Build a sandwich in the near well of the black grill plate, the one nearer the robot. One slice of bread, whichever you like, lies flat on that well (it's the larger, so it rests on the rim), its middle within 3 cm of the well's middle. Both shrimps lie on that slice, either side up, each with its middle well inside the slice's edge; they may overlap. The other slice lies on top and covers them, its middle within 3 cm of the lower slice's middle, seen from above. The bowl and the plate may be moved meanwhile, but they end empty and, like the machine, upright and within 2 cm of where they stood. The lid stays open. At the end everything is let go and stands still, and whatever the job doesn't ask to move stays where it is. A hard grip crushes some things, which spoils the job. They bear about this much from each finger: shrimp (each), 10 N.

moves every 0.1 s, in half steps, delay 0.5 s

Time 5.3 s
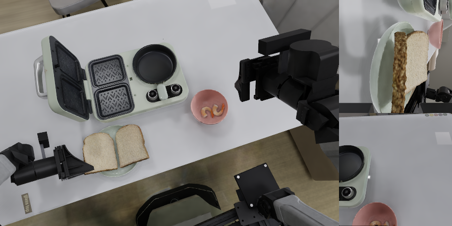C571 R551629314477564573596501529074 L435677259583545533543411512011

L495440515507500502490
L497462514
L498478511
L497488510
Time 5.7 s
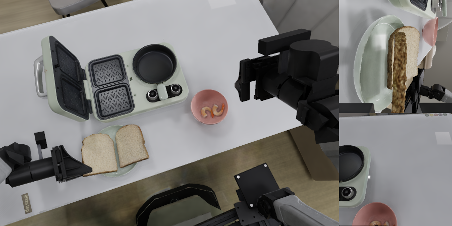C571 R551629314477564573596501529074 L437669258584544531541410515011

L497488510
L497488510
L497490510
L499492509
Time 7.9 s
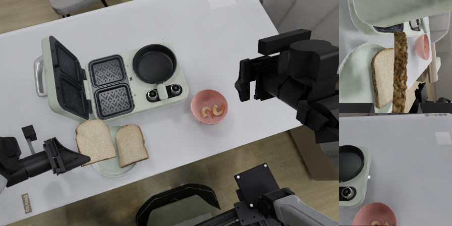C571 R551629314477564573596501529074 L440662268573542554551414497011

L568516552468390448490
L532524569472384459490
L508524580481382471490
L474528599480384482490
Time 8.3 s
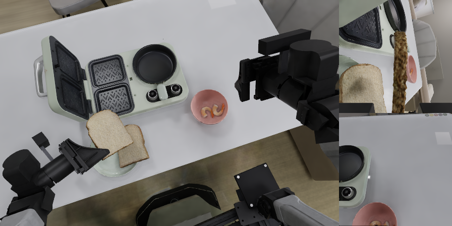C571 R551629314477564573596501529074 L459656272563529572540408502011

L450510618487386488490
L417482639491398493490
L396476642490412495490
L394482630488430496490
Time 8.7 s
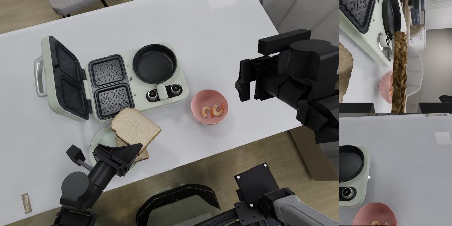C571 R551629314477564573596501529074 L480656276538528588516404524011

L391486623486440497490
L413506595489456498490
L436518575493468498490
L458542547496480499490
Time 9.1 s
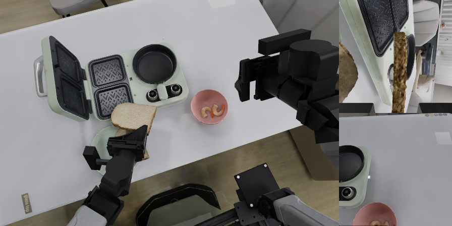C571 R551629314477564573596501529074 L477657295497539592501408539011

L467558533496486501490
L473550520496488501490
L476534511496490501490
L479516508500490500490
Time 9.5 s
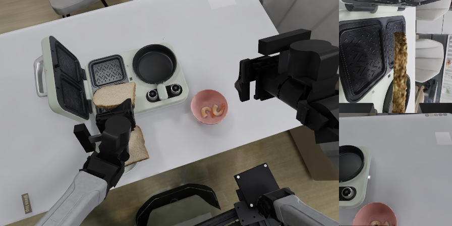C571 R551629314477564573596501529074 L465655313477545586490411544011

L479512508500492500490
L479512508501492502490
L479512508501492502490
L481512507499492503490
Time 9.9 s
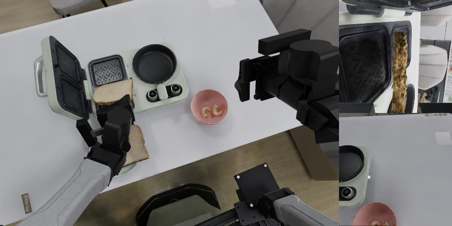C571 R551629314477564573596501529074 L463661316475547584490412546011

L486510503498494501490
L492504503
hold
hold
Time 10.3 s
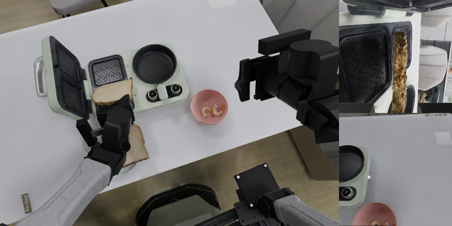C571 R551629314477564573596501529074 L462661317474547584489412545011

hold
hold
L502500499500500500521
L502502499500500500521
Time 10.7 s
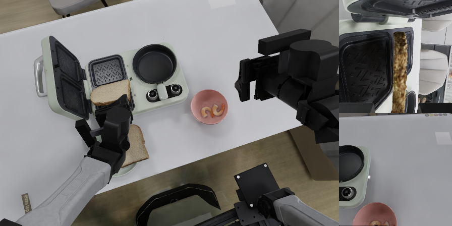C571 R551629314477564573596501529074 L460662317471547584488412545011

L505510483500500500519
L509522467
L515534448
L514550429494502502500
L521524418494502502500
L520490414
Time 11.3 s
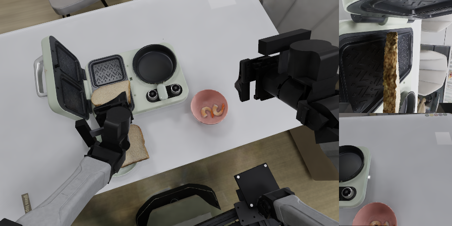C571 R551629314477564573596501529074 L460662317471546584487411545032

L506438413
L492410409506500498500
R489516500489502500495 L449420406
R478532497478504499495 L414440406
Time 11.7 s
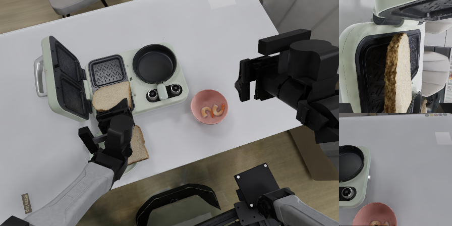C571 R551629314477564573596501529074 L462669310470548582488413547032

R461560497459506498489 L394472402
R449580500446512498491 L387490401493506505500
R441594500437516497486 L398492401493512505500
R436596500435518498492 L404490401493516505500
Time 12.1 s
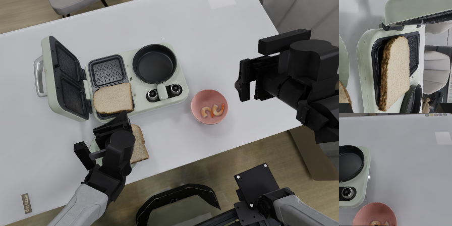C571 R551629314477565573596501529070 L461656297470546584487411545032

R434594499435520498484 L409492403494520507500
R431592498434520501493 L416496405492524507500
R433590497439518501486 L432502412491528505500
R435588496446516503500 L448504421491532505500
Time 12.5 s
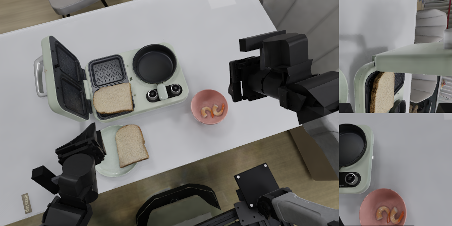C571 R544641312481584551596506527052 L438647283465545582483411541032

R451578494463512505500 L472498442495534504500
R468568495481508505505 L491486458499536504500
R482542496491506503500 L515478484505534507500
R493532486489504500500 L527482499507528506500
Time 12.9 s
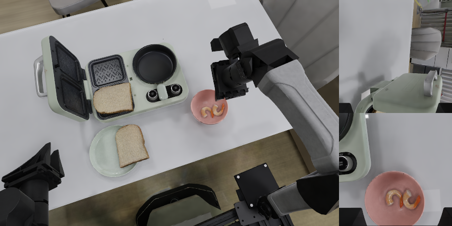C571 R535656311488598518598509515031 L413641267459545579481411541032

R496526482489502500500 L531494504504522505500
R496526484489502498500 L522496501501516504500
R496524484489502500500 L515498499501512504500
R497524486491502499500 L513498500501510504500
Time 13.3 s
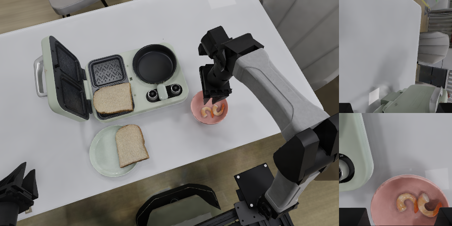C571 R529665312487599508599512510026 L404642258463548579482413545032

R497524486491500499500 L510498498501506502500
R497516492493500498500 L506498498
R499508498 L504498499
hold
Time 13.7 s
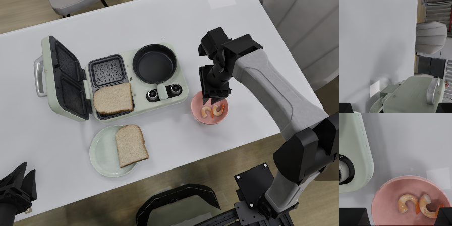C571 R529666312487599507599513509026 L407641259469547583486412545032

hold
hold
hold
hold
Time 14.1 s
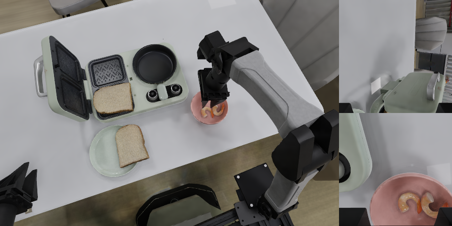C571 R529669310487599503599512508026 L408641259471547584488412545032

hold
hold
hold
R499498503
R499498503
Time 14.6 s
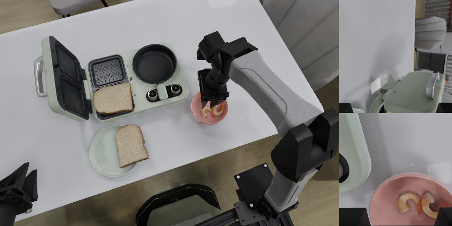C571 R529669310487599503599512508026 L408640259471547584488412545032

hold
R499498503
R499498503
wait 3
R499510503503492501500
R498524501501484502500
R501542496499474503500
R503560484494466500500
R506566476490464497500
R506564475490466497500
R505544479493474498500
R506528481493482498500
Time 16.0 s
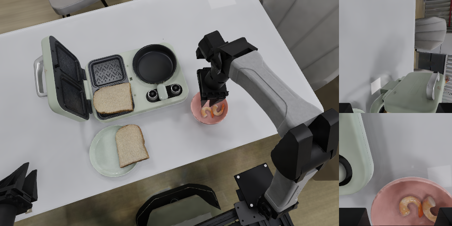C571 R528670312485599506598514512026 L408641258471547583488412545032

R505520483493490498500
R505520483495492498500
R505520483495494498500
R505520483495494498500
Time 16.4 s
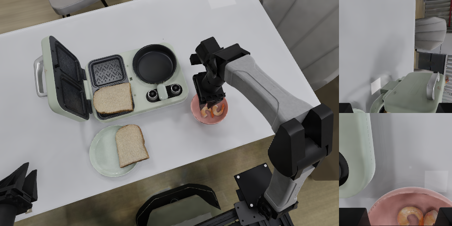C571 R528677311485599502596514525026 L408641258471547583488412545032

R503514486495496498500
R502508493
R501504496
R501504497
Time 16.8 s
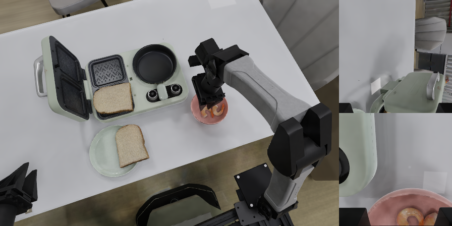C571 R528678311484599502595514528026 L408641258471547583488412545032

hold
hold
hold
R499506498497500499500
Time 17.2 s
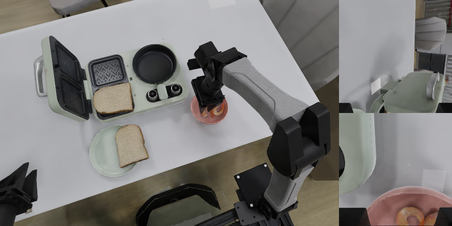C571 R529679309485599500595514529026 L408641258471547583488412545032

R501512497
R501512497496500499500
R501512497495500498500
R501512497
R501512497495500498500
R501510497
R501512497495500498500
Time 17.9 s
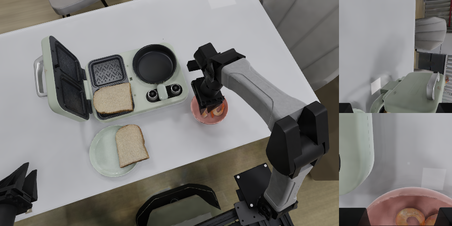C571 R529681309486599498595514529026 L408641258471547583488412545032

R501510497
R501512497495500498500
R503510497
R503512497495500498500
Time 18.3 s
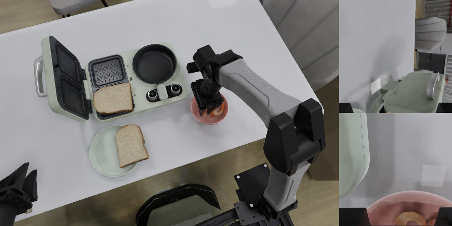C571 R529684308487599495595514529026 L408641258471547583488412545032

R500500500500500500500
hold
hold
hold
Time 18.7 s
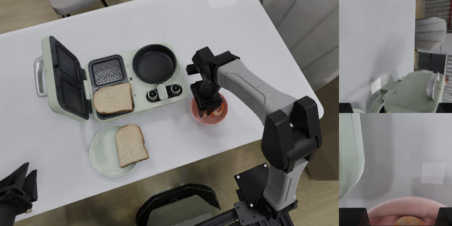C571 R529685308488599493595514529026 L408641258471547583488412545032

R500504500
R499506498
R499506498500500500487
R499506498500500500487
R501504497
R501504497
R501504497
R501504497
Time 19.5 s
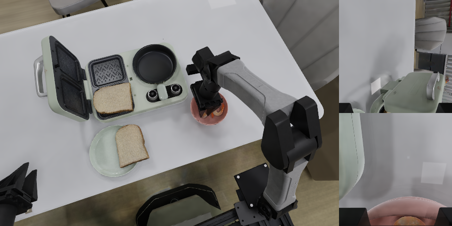C571 R529685308488599494595514529018 L408641258471547583488412545032

R501504497
R501504497
R501504497
R501504497
R501504497
R501504497
R501504497
R501504497
R501480502507500502500
R498458507513500506500
R501424515523500511500
R502388523533500516500
R468368522544500522500
R435366515548502525500
R397388497541504525500
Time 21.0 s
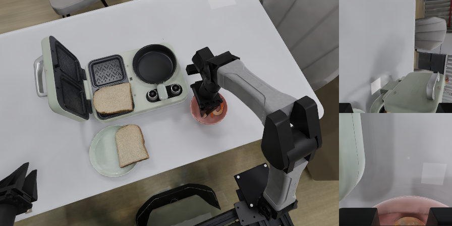C571 R529685308487599494595514529015 L408641258471547583488412545032

R372408481534506524500
R362420482532512524500
R361420491535516526500
R360416506536518527500
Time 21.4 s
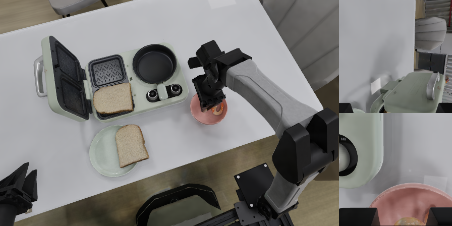C571 R525671311478597512593517534015 L408641258471547583488412545032

R358418518536520527500
R355436528533520526500
R356468531527520522500
R361488534523518517500
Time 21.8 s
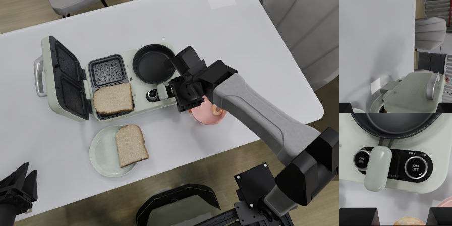C571 R501665305466591524589522541015 L408641258471547583488412545032

R361488538523518517500
R364476541524516519500
R366468540525516523500
R397476538522514520500
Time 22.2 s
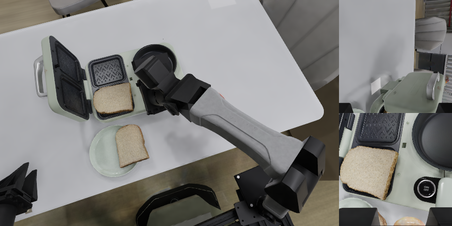C571 R474657306454579540586528544015 L408641258471547583488412545032

R428488535516514515500
R462504535510514509500
R477512536507512508500
R489500529505510507500
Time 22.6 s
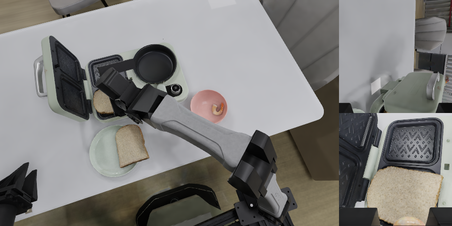C571 R450661309450572548584529545015 L408641258471547583488412545032

R496486523505508507500
R499480520505508507500
R500482517504508505500
R504486516501508504500
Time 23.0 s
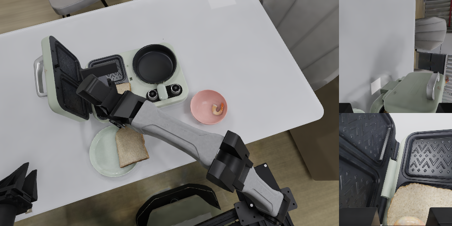C571 R440666311448567553584529545015 L408641258471547583488412545032

R504486516501508504500
R502486512501506504500
R502488510
R501488508
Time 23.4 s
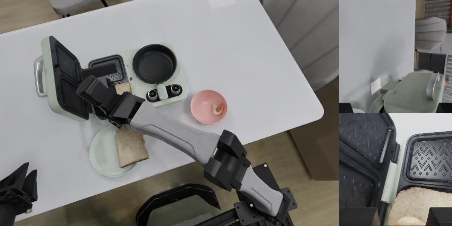C571 R439665312447565554584530545015 L408641258471547583488412545032

R500488506
R500488506
R500492506
R501494504
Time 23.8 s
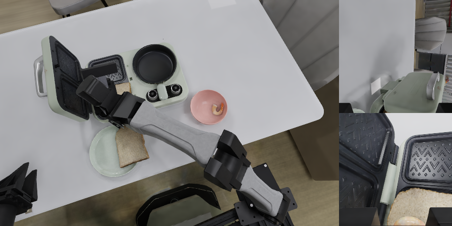C571 R439665313448565555585531543015 L408641258471547583488412545032

R501496502
hold
hold
hold
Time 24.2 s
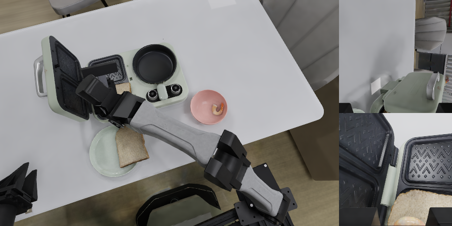C571 R439664313448564556585531543015 L408641258471547583488412545032

R499496498500500500512
R497496499500500500512
R504476492500500500506
R509460488
R530446470499502498500
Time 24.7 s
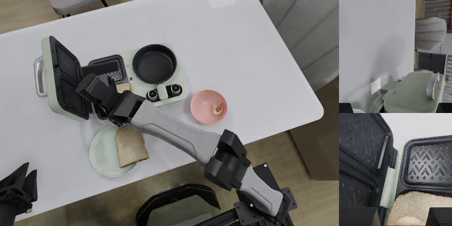C571 R439664314448564556585531543015 L408641258471547583488412545032

R544426458
R591436463493516494500
R626448473488528485500
R644472486484540480500
